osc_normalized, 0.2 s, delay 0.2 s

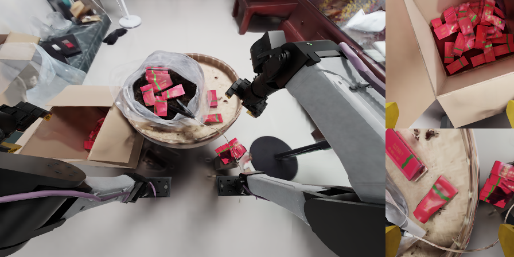R 297 -182 631, 32 -1 -95, -62 -76 -20, 84. L 176 519 657, 15 37 -92, 93 -37 0, 93. Camera 33 12 990, 41 -2 -91, -2 -100 1

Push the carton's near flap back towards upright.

[0.000, 0.000, 0.000, 0.000, 0.000, 0.000, -0.79, 0.131, -0.031, -0.005, 0.009, -0.014, -0.146, -0.96]
